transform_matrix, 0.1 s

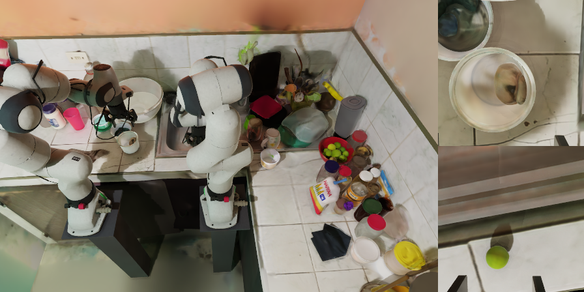R 264 -211 84, -17 4 -98, -18 -98 -1, 54. L 347 163 190, -1 0 -100, 0 -100 0, 88. Camera -599 -267 1189, 62 -3 -78, -5 -100 0
right matrix: 0.968 -0.184 -0.170 0.264 -0.180 -0.983 0.039 -0.211 -0.174 -0.007 -0.985 0.084; gripper: 0.054
left matrix: 1.000 -0.002 -0.008 0.347 -0.002 -1.000 -0.001 0.163 -0.008 0.001 -1.000 0.190; gripper: 0.088

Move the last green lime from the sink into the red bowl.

right matrix: 0.967 -0.203 -0.153 0.258 -0.201 -0.979 0.032 -0.201 -0.156 0.000 -0.988 0.075
left matrix: 1.000 -0.002 -0.008 0.347 -0.002 -1.000 0.000 0.163 -0.008 0.000 -1.000 0.190
